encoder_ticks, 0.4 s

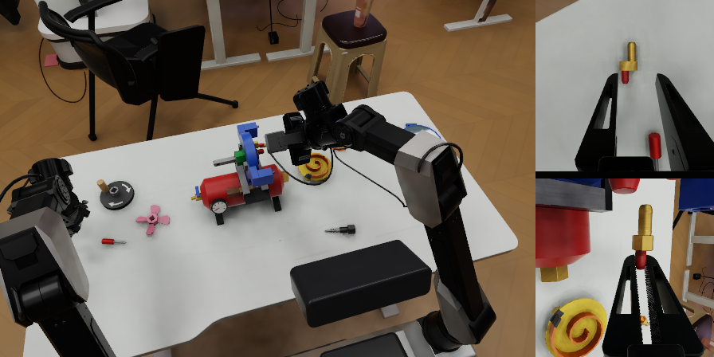R joints 26 129 -115 32 9 -69, 475 -64 151, 54 49 -69, 79 -1 61, 7. L joints 12 126 -97 44 22 -49, 417 468 64, 22 46 -86, 89 -45 -1, 28. Camera -51 109 805, 55 -16 -82, -27 -96 0
2346,3514,744,2412,2156,1264,7,2179,3479,941,2551,2296,1489,28

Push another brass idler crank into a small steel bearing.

2363,3535,701,2435,2144,1276,0,2188,3492,947,2533,2295,1498,28
